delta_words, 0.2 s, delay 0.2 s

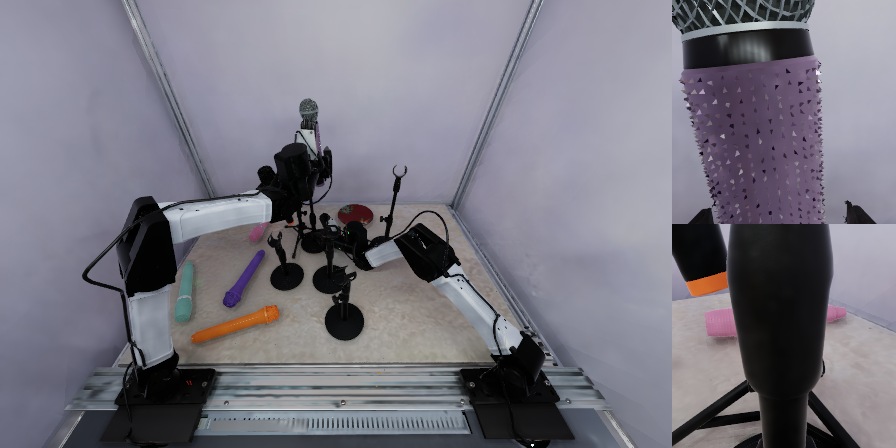R -85 606 654, -87 5 48, 48 -1 88, 14. L -61 269 643, 11 -12 99, 99 -1 -11, 61. Camera 662, 0 65 76, 100 0 0

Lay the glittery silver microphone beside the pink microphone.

R right 0 tipaway 0 close 14 L up 3 tipaway 0 close 41
